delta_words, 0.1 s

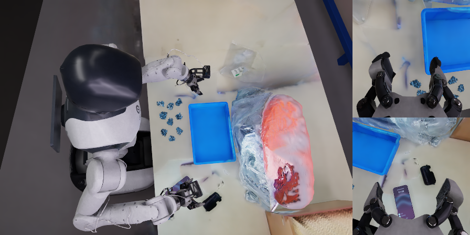R 108 1162 -5, 77 56 31, 38 -1 -92, 120. L 143 1215 571, 63 77 -10, -2 -12 -99, 79. Camera 1368, 0 95 30, 100 0 0

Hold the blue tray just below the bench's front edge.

L right 15 down 38 near 42 tipnear 2 ccw 2 tipleft 6 close 18
